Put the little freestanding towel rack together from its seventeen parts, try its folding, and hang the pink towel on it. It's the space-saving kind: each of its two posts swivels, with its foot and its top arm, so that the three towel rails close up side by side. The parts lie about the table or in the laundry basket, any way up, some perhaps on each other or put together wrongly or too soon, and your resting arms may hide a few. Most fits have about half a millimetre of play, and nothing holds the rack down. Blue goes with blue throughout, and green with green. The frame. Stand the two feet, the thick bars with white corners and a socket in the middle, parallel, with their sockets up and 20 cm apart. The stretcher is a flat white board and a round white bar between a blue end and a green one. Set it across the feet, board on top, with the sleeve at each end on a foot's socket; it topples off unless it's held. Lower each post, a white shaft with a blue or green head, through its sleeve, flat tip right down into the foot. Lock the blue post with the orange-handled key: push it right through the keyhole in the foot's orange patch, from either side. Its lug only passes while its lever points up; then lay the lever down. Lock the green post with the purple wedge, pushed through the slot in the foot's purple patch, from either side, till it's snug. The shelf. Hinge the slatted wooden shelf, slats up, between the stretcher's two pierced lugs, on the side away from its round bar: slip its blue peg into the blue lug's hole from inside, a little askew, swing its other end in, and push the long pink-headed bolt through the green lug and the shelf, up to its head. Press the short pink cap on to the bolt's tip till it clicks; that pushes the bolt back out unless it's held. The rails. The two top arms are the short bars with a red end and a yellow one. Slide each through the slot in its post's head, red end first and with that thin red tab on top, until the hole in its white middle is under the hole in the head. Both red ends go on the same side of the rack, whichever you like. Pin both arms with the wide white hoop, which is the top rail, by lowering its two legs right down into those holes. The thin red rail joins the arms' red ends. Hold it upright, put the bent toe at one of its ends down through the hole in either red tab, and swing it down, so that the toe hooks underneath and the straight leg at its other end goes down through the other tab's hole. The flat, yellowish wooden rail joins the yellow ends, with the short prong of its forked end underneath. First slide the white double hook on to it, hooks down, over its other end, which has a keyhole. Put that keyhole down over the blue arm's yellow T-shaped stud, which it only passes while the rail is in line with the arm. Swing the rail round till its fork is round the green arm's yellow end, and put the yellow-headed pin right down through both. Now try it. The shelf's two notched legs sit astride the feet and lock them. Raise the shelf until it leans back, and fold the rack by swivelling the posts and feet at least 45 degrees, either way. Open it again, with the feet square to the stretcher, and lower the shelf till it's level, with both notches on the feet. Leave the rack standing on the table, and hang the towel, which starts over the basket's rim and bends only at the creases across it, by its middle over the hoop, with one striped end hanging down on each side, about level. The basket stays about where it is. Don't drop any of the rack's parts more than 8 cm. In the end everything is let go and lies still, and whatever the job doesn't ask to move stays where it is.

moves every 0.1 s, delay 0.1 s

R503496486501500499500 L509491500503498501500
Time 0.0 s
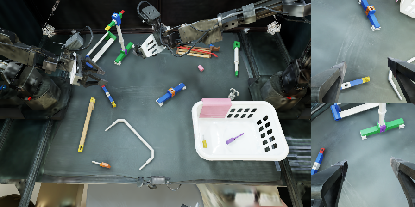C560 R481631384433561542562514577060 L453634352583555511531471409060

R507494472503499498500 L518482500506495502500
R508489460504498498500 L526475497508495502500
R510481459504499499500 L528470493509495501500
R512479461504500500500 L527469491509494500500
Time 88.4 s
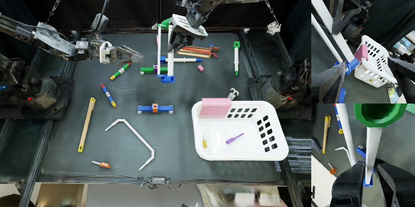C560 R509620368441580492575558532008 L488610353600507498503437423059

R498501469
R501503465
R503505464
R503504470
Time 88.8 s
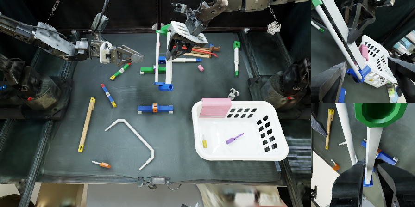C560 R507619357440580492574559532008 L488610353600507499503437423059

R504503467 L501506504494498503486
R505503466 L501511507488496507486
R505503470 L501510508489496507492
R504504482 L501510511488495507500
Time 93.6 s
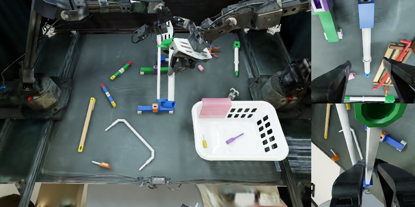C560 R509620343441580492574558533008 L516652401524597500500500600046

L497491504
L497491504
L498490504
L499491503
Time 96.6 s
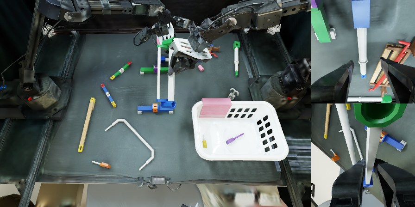C560 R509620343441580492574558533008 L518656403526596501499499600038

L501527497499501503500
L501523496
L500518497
L500517497
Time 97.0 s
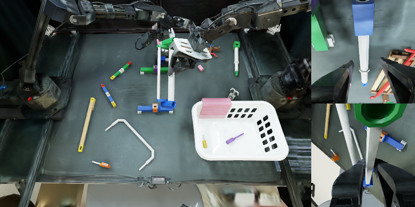C560 R509620343441580492574558533008 L519661403526597501498499600038

L501519497
L500520497
L501520497
L500517497
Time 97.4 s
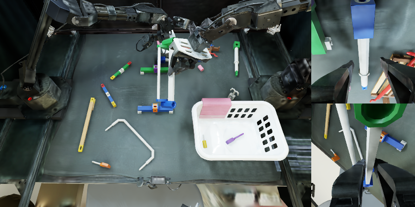C560 R509620343441580492574558533008 L520664403526597501498499600038

L499514498
L499512497
L498512497
L498512497
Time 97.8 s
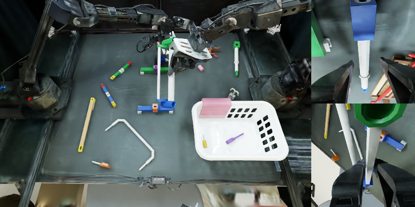C560 R509620343441580492574558533008 L520665403525597501498499600038

L499509497
L499505498
L499502499
hold
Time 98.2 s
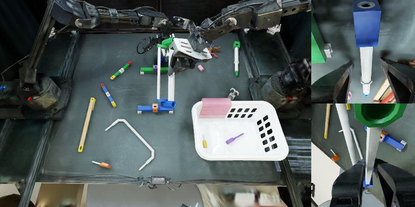C560 R509620343441580492574558533008 L520667402524597500499500600038

hold
hold
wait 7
L499501500500500500463
L500501500500500500463
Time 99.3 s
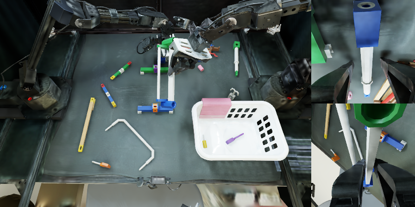C560 R509620343441580492574558533008 L520667402524597500499500600031

L501500499500500500477
L500500500500500500487
L500499501500500500487
L500500500500500500487
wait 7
L501487500
L501473500
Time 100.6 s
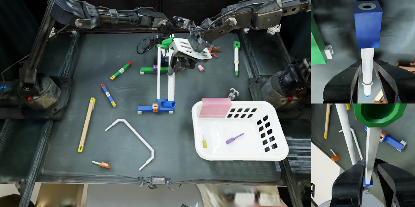C560 R509620343441580492574558533008 L520668402524597500499500600014

L500459502
L501448503502500498490
L501448502502500497490
L494449502505503498490
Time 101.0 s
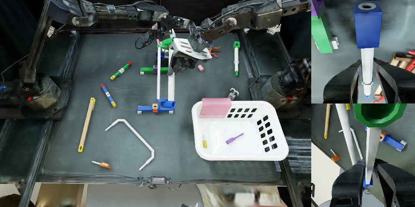C560 R509620343441580492574558533008 L518660401521598499501501600014

L485451503507506500490
L480450501508508500490
L484464500506506500490
L481467499506507501490
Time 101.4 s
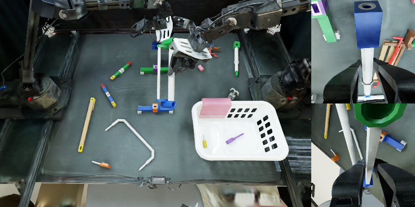C560 R509620343441580492574558533008 L514646402521598504507494600014

L476466497508509503490
L472461497509510503490
L480468498507507501490
L478473493507508503490
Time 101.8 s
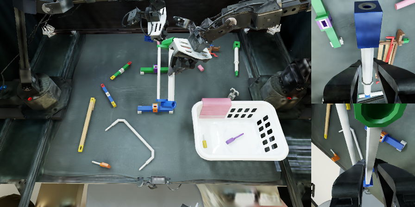C560 R509620343441580492574558533008 L506637402518598510517487598014

L473473489509511506490
L475475488508511506490
L475476483509513507490
L471478480510514509490
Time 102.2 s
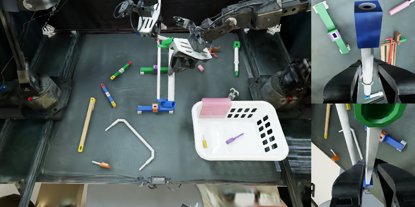C560 R509620343441580492574558533008 L498630398512598516529481594014

L471480476511516511490
L473481473512517512490
L475485474512517513490
L476485476513516513490
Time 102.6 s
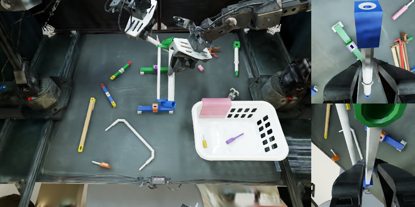C560 R509620343441580492574558533008 L489624390503596526550476583014

L477486476513516513490
L478486477513516513490
L480486478514515512490
L482486479514515512490
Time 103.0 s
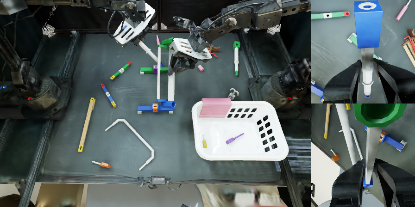C560 R509620343441580492574558533008 L482620380495592540569474568014

L484485481515515512490
L486485481515515512490
L489485482516514512490
L492485481517514512490
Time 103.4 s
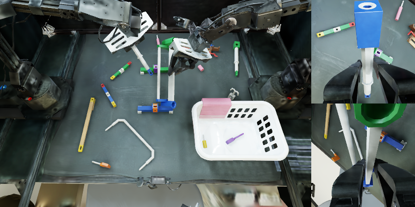C560 R509620343441580492574558533008 L477616372491583555583476550014

L496485481517513512490
L499486479518513512490
L504488477518512512490
L509487474519512511490
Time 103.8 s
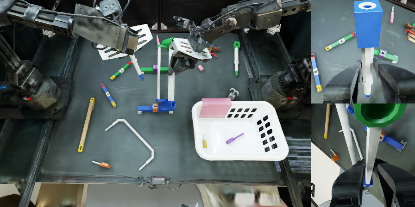C560 R509620343441580492574558533008 L475611364490570571593481531014

L512490469519512511490
L515491466520511510490
L515493463520510509490
L514494461519509507490
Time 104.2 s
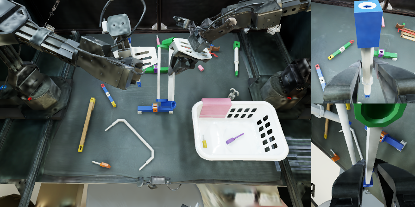C560 R509620343441580492574558533008 L479608353493552585598490514014

L511495470514506505490
L508496470514505504490
L506495467515505504490
L505496465515506503490
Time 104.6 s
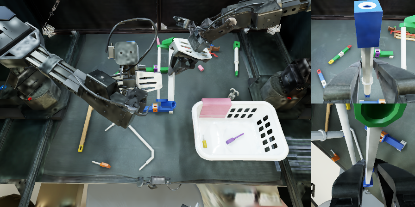C560 R509620343441580492574558533008 L483608341497536593600497505014

R497506504496502494493 L503497476510504502490
R493512508492505487493 L502496490505502499490
R492513511489506484493 L502496500
R492513511487506483493 L502495502
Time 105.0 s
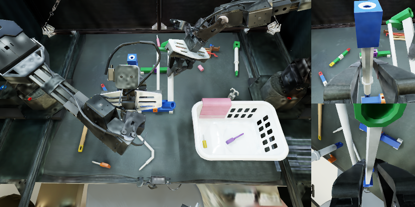C560 R508624344449585490581552528008 L483608333501527596600500499014

R492512509486506483493 L502496502
R492510509486505483493 L501496502
R492509509486504484493 L501497502
R491509509485504484493 L501499502
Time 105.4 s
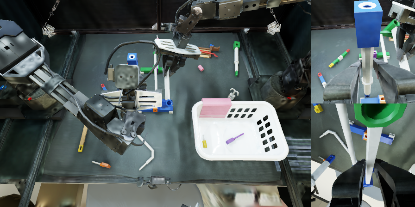C560 R506629348468592479592536515008 L484607333501526597600499499014

R490510511485504484493
R488510513484504484493
R486516517485504485493
R485518518486504486493
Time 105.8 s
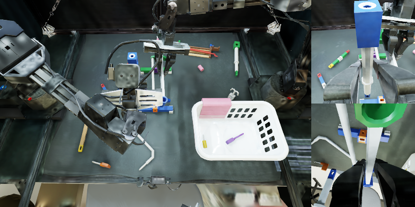C560 R502635353486592464598517505008 L484607334501526597600498500014

R488513514490503490493
R492512509493502494493
R494511504495501497493
R496510502497501498493
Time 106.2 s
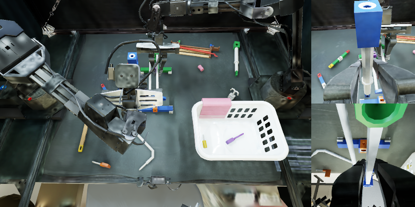C560 R498643358496589454600504500008 L484607334501526597600498500014

R496506501497501499493
R497504502
R497502503498501500493
R497501502498500500493
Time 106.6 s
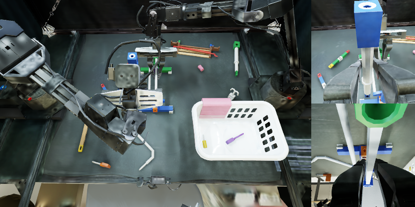C560 R497648359498588452600501499008 L484607334501526597600498500014

R497500501
R498500501498500500493
R498499501
R498497501
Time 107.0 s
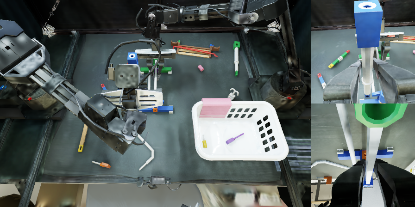C560 R497651360500587451600499498008 L484607334501526597600498500014

R498494500
R499492499
R499492498
R499492499
R499491499
R499493499
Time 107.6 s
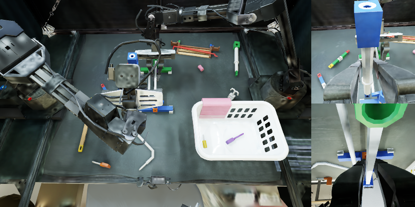C560 R497652360500587450600499498008 L484607334501526597600498500014

R498493499
R499495500
R499494501
R499496501
R499496500
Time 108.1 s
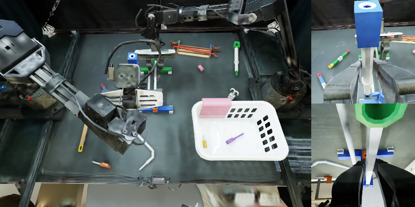C560 R497651360500586450600500498008 L484607334501526597600498500014

R500498500
hold
hold
hold
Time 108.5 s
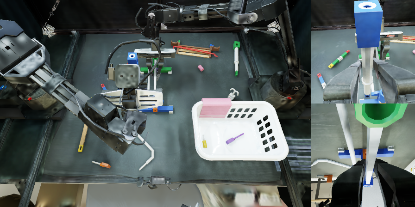C560 R496650360499587450600500498008 L484607334501526597600498500014

hold
R500503500
R500506500
R501508500
R502510500
R502511500
R503510499
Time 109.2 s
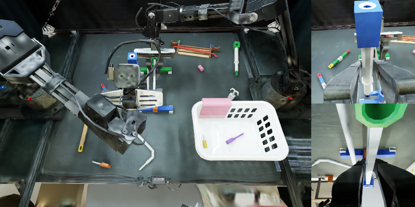C560 R496650360497587451600502499008 L484607334501526597600498500014

R504510499499500497493
R504510499499500497493
R504510499499500497493
R504509499499500497493
R504509499
R503508499
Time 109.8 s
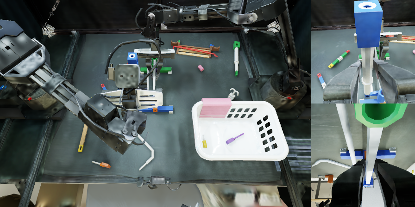C560 R496651360498587450600502499008 L484607334501526597600498500014

R502505500
R502503500
hold
hold
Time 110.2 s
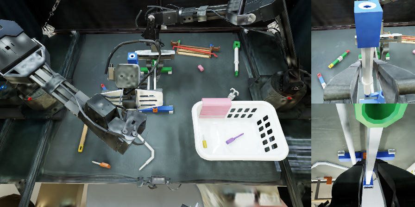C560 R496652360499587450600500499008 L484607334501526597600498500014

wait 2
L513500504
L523500508
L528501511
L522502509
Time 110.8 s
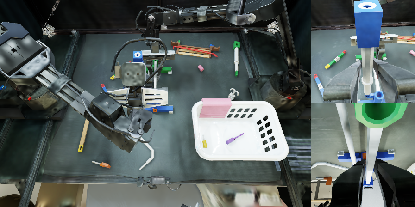C560 R497653360499587450600500499008 L488607335501526597600498500014

L515507505
L510511503
L508512501
L507510503
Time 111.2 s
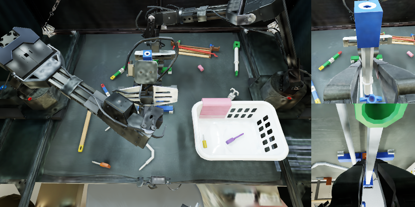C560 R497653360499587450600500499008 L493609337501526597600499500014

L506509503
L505509502
L505508502
L505509501
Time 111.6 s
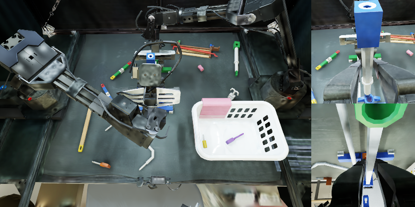C560 R497653360499587450600500499008 L495612338501525597600499499014

L504507501
L502504501
L501503500
hold
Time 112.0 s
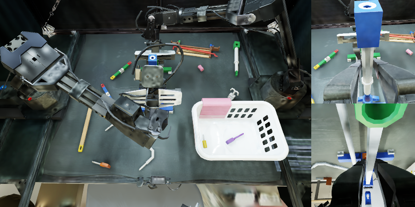C560 R497653360499587450600500499008 L496614339501526597600499499014

hold
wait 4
L500502500
L500504499
L501505499
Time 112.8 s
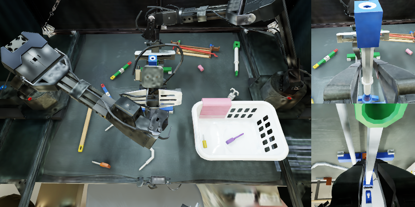C560 R497653360499587450600500499008 L496614339501526597600498500014

L500506499501500500490
L500507499
L499507500
L499508500
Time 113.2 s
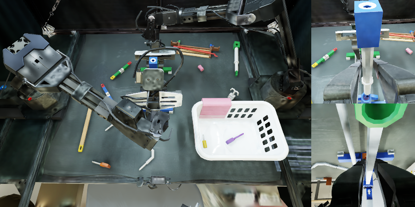C560 R497653360499587450600500499008 L497616338501525597600498500014

L499508500
L499506499
L499504500
L499503499
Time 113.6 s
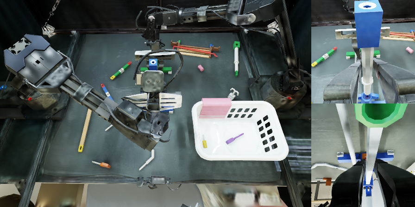C560 R497653360500587450600500499008 L497618338501525597600498500014

L499502499
L500502500
L499502499
L499502499
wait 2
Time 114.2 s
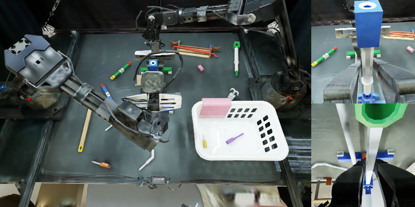C560 R497653360500586450600500499008 L496619339500525597600498500014

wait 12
L500506500
L500512500
L501515501
L501515501
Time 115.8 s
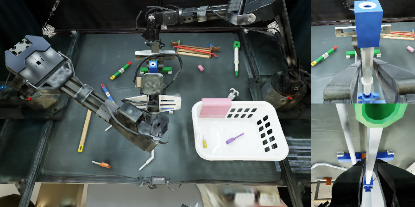C560 R497653360500587450600500499008 L496620338501524597600498500014

L501514501
L500513500
L500513501
L499513501
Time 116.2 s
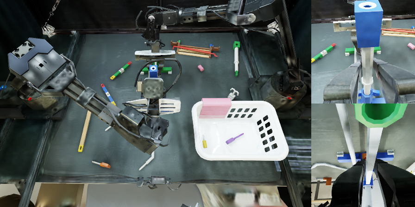C560 R497653360500587450600500499008 L497625338501524597600498499014

L500510500
L500508500
L500508500
L500508500
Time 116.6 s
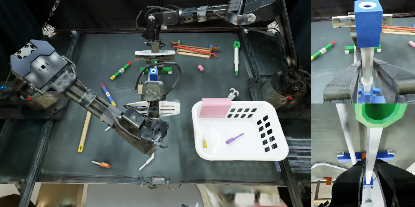C560 R497653360500586450600500499008 L496627338501524597600498499014

L500508501
L499508501
L500508500
L500506500
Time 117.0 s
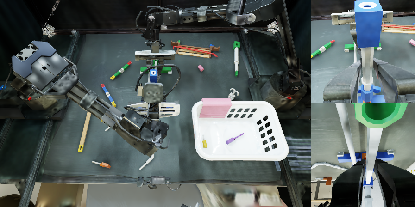C560 R497653360500587450600500499008 L496629338501524597600498499014

L500504501
L500503501
L499502501
L500502501
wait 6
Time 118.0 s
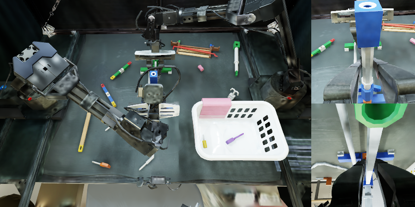C560 R497653360499586450600500499008 L496630338501524597600498499014

L500505500
L500508500
L500507500
L500507500
L500507501
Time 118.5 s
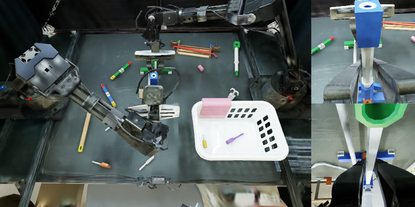C560 R497653360500586450600500499008 L496633338501525597600498500014

L499507501
L500506500
L500506500
L499503500
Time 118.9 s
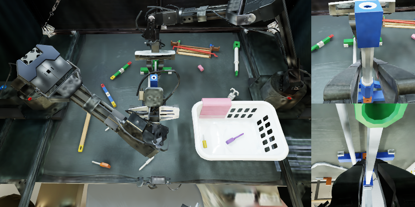C560 R497653360500586450600500499008 L497635338501525597600498500014

hold
hold
hold
hold
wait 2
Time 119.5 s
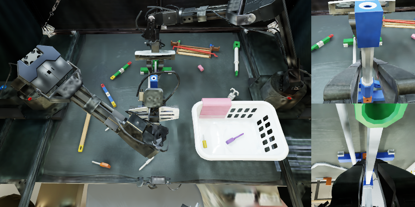C560 R497653360500587450600500499008 L497635338501525597600498500014

hold
L500500500500500500514
L500501501500500501510
L500500500500500500507
hold
